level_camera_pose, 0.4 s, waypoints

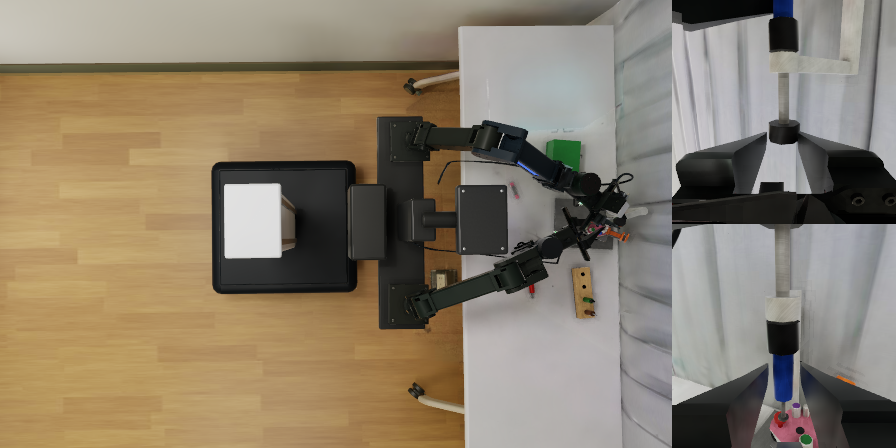R 810 1811 41, 91 -9 41, 42 0 -91, 27. L 812 1693 46, 81 16 -57, 58 -1 82, 30. Camera 1983, 2 100 2, 100 -2 0
R702953260591491541542500409027 L703923261581516443558499582030

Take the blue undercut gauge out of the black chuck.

R703954260591492541542500409004 L703925261580518443558499581016
